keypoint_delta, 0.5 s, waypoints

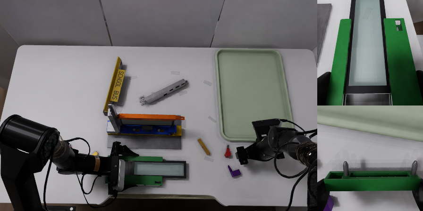R 330 899 180, 0 100 1, 99 0 16, 92. L -73 908 133, 79 61 -2, -3 2 -100, 93. Camera 929, 1 93 37, 100 -1 0

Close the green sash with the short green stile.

R449444504551500484453498520 L500500500501499541499500459
